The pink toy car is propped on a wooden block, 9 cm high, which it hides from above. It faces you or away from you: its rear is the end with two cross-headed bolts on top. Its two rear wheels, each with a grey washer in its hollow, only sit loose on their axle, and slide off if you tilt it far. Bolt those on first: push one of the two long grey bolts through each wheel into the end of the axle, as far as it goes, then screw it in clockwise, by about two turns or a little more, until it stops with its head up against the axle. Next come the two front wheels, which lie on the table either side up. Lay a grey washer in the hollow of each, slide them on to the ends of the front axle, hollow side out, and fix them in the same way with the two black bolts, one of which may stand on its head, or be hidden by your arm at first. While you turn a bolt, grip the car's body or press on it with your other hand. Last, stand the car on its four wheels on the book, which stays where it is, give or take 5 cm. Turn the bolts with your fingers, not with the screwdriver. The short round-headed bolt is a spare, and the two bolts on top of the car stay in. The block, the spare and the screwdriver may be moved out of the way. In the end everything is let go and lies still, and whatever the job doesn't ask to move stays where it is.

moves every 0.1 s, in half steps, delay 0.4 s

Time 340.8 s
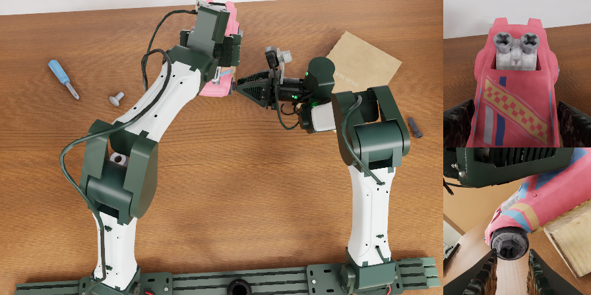C571 R507697358401503513513550586034 L493687381509570571599499488086

R506498506664500477500 L501516497
R506498506664500477500 L501516497
R500498504622500483500 L501516497
R496500500576500488500 L501516497
R490500499540498493500 L501516497
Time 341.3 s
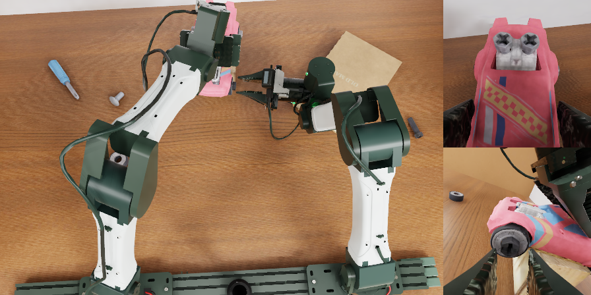C571 R507697358401502513511456589034 L493687381509570571599499488086

R488498495521498497500 L501516497
R485496495513498499500 L501516497
R486496496507498500500 L501516497
R489496497 L499516498
R493498500 L501516497
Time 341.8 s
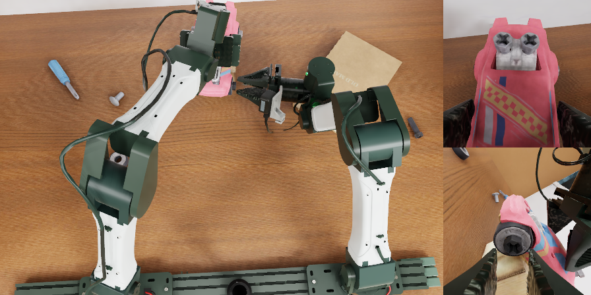C571 R507698357401502513505413550034 L493687381509570571599499488086

R494498501 L501516497
R494498501 L501516497
R494498501 L501516497
R496498500 L501516497
L501516497
L501516497
L501516497
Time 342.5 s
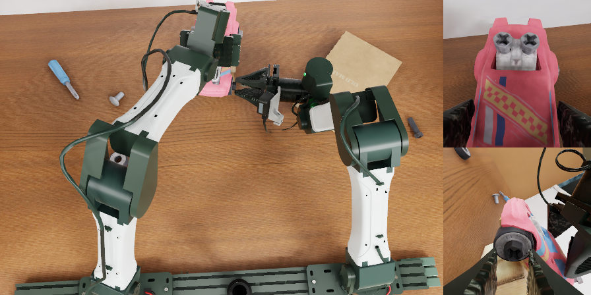C571 R505697357401502512504412547034 L493687381509570571599499488086

L501516497
L501516497
L501516497
L501516497
R511500507502502499500 L501516497
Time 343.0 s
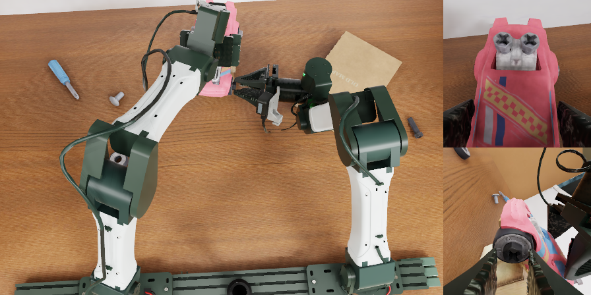C571 R505697357401502512504412547034 L493687381509570571599499488086

R521500513502506499500 L501516497
R537496520502510499500 L501516497
R545492525500510500500 L501516497
R547492526500512500500 L501516497
R545472525505512501500 L501516497
R542454524510510501500 L501516497
R533456520508508502500 L501516497
R524458514508506502500 L501516497
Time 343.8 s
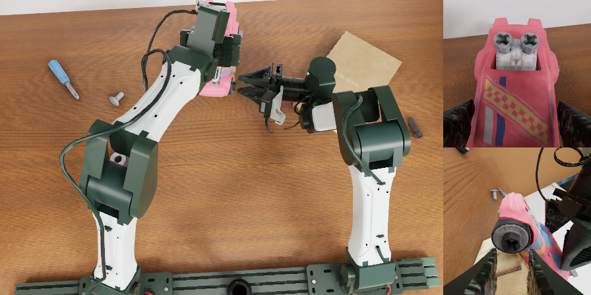C571 R508697359401502515505411545034 L493687381509570571599499488086

R514466508505502501500 L501516497
R511470507 L501516497
R511470507 L501516497
R511470507 L501516497
R510474506 L501516497
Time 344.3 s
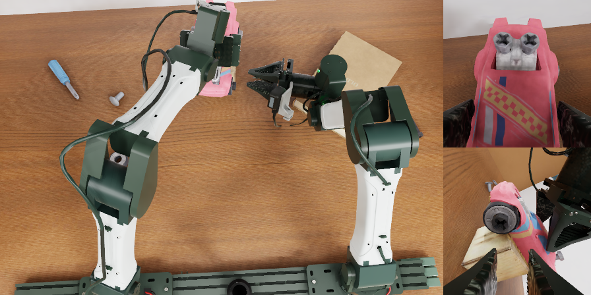C571 R513695361402501519507410543034 L493687381509570571599499488086

R506484503 L501516497
R501494502 L501516497
L501516497
L501516497
L501516497
